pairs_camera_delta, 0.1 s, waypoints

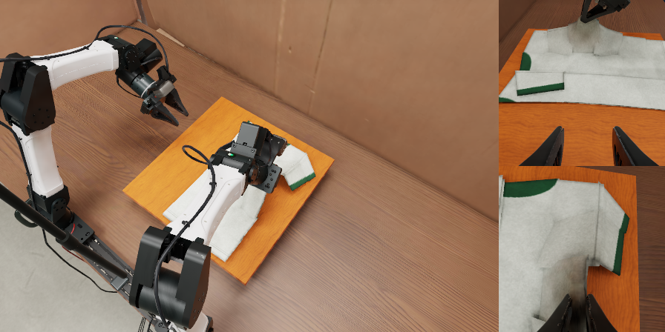R 51 22 868, 39 8 92, 84 39 -39, 11. L -188 -132 917, 74 66 14, -53 70 -47, 35. Camera 917, 0 -53 -85

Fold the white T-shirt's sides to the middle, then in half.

R: position x=-17 y=-46 z=-31 rotation rx=+1.7 ry=+5.5 rz=-1.3 grip=-11 | L: position x=+0 y=+0 z=-1 rotation rx=+0.2 ry=+0.1 rz=+0.4 grip=+1
